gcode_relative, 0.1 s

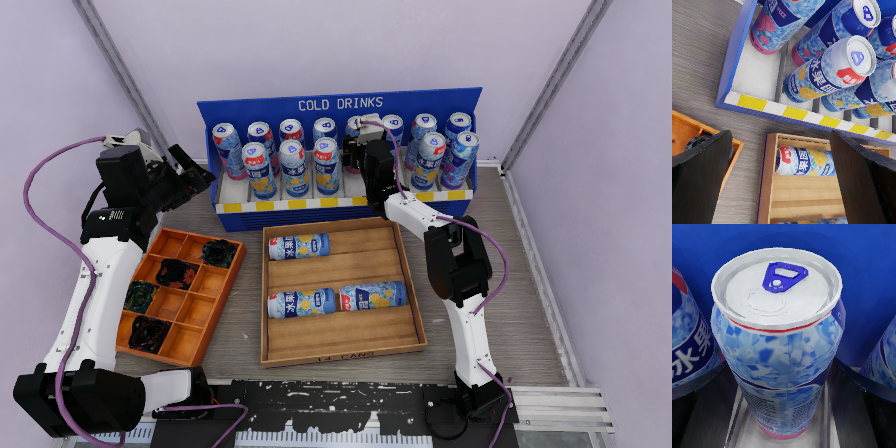R 629 -61 217, 97 23 -3, 23 -97 1, 65. L 398 310 318, 90 -2 -44, 20 -87 45, 79. Camera -95 -21 892, 56 2 -83, 1 -100 -2

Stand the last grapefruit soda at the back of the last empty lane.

T1 G91 G1 X-3.6 Y-1.7 Z-8.6 A-0.5 B1.2 C0.0 S80.4
T2 G91 G1 X0.0 Y0.0 Z0.0 A0.0 B0.0 C0.0 S79.9
